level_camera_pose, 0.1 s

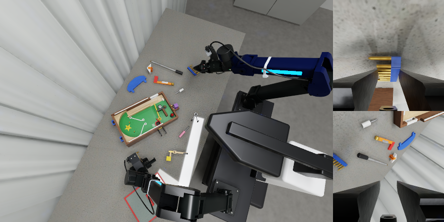R 162 745 447, -71 64 30, -70 -62 -36, 29. L -152 948 -25, -32 84 44, -84 -3 -54, 31. Camera 962, 0 96 28, 100 0 0
R540686362429564530430438464029 L462737244468584544416497446031

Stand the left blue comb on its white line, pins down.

L462736244468584544416497446000
